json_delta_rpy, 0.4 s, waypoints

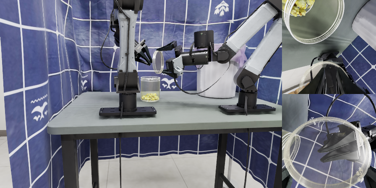R 158 75 193, 53 84 -9, -25 26 93, 97. L 206 124 188, -8 -72 -69, 58 -60 55, 17. Camera -663 261 204, 98 -11 -19, -12 -99 1

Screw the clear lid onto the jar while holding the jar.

{"right": {"position": {"x": 0.1, "y": 0.0, "z": 0.4}, "grip": 0.81}, "left": {"position": {"x": -11.2, "y": 21.6, "z": -18.4}, "rotation": {"roll": 4.0, "pitch": -19.8, "yaw": -10.7}}}
